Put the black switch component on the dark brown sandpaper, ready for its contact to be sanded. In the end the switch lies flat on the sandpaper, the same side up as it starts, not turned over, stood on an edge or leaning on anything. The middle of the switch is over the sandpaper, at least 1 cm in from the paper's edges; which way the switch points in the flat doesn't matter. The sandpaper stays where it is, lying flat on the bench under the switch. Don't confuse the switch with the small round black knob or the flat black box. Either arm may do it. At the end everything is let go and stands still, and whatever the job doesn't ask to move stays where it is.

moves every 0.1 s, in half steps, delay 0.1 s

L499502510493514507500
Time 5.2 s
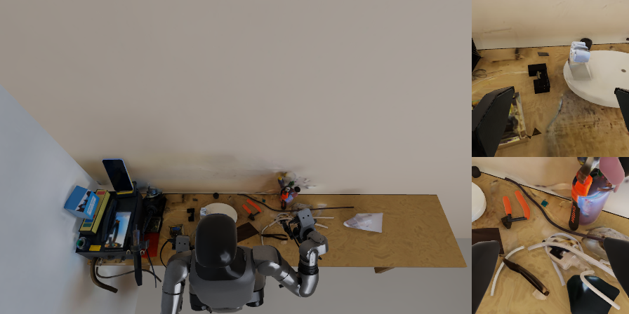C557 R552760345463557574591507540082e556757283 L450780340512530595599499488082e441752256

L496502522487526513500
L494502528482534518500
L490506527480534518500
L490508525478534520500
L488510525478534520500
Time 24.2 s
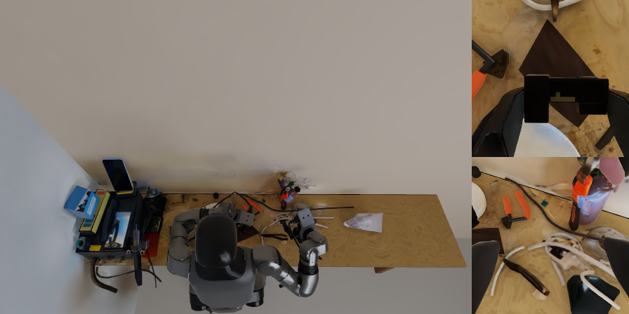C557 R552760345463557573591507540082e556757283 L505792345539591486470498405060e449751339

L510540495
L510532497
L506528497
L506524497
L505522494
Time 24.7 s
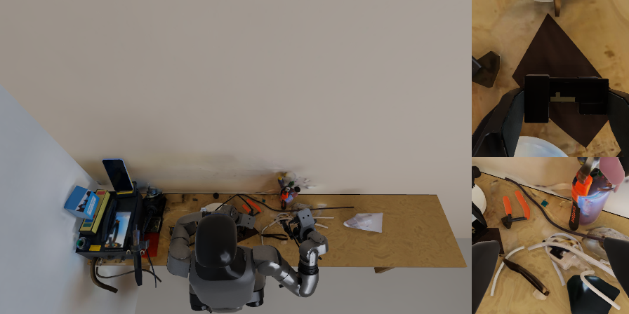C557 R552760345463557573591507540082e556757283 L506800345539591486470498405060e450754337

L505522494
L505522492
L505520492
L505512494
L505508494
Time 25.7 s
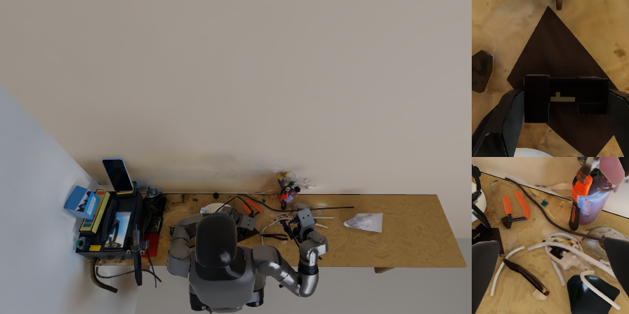C557 R552760345463557573591507540082e556757283 L507803345539591486470499405060e451756336

L501504494
L501504494
L500504496500502500516
L500504496500502500516
L500502498498500500511
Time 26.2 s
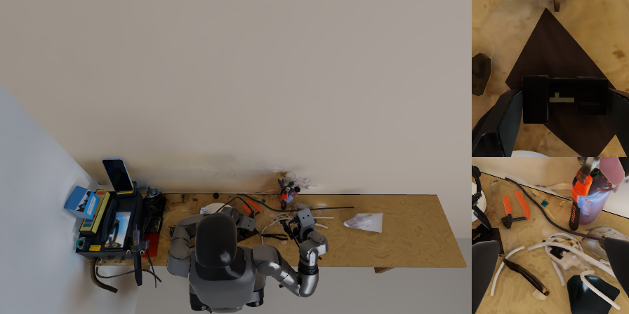C557 R552760345463557573591507540082e556757283 L507803344539591486468499405068e451756336

hold
hold
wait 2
L494478501
L490456503
L479436506500500500508
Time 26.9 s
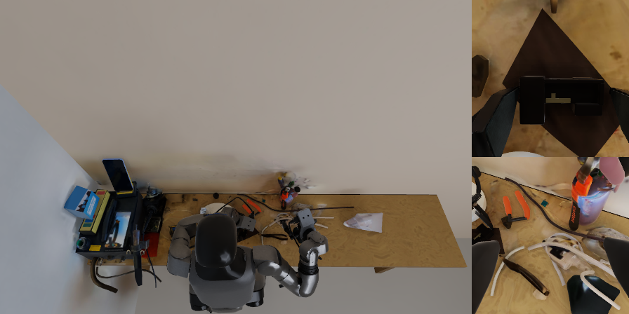C557 R552760345463557573591507540082e556757283 L506802344538591486469498405074e450755336

L471428513500500498508
L479450508
L494472503
L504486500
L504490502
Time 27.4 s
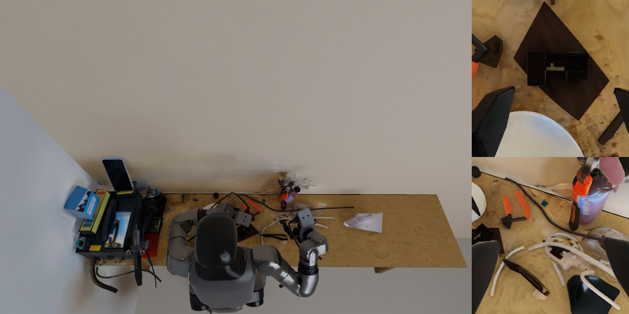C557 R552760345463557573591507540082e556757283 L502794345538591485469498405081e446751338

L504490504
L504490504
L504492504
L502496502
hold
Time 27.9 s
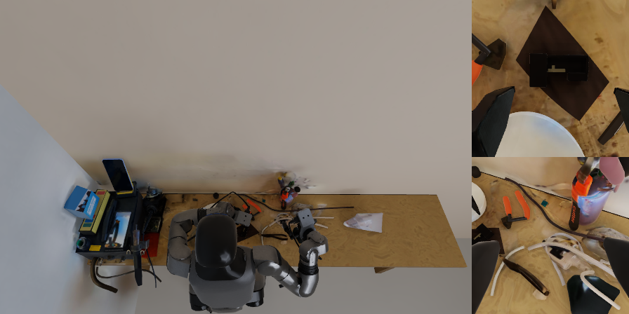C557 R552760345463557573591507540082e556757283 L502793346539591486469498405081e446751339

hold
hold
hold
hold
hold
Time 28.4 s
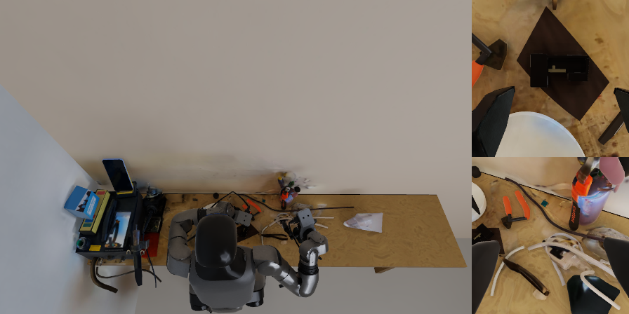C557 R552760345463557573591507540082e556757283 L502793346539591486469498405081e446751339

hold
hold
hold
hold
hold
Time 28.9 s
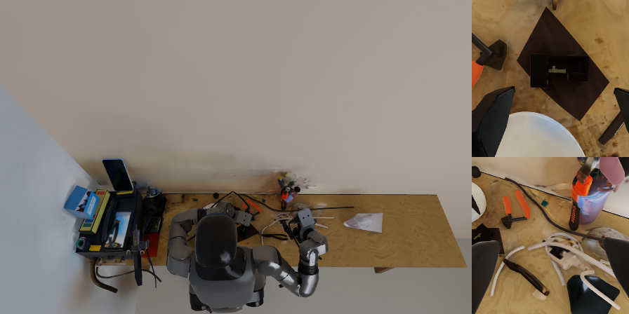C557 R552760345463557573591507540082e556757283 L502793346539591486469498405081e446751339

hold
hold
hold
hold
hold
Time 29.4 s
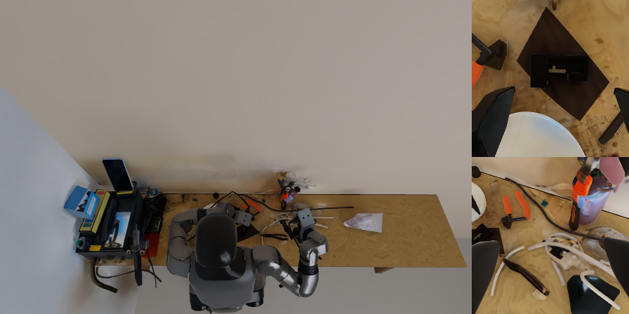C557 R552760345463557573591507540082e556757283 L502793346539591486469498405081e446751339

done
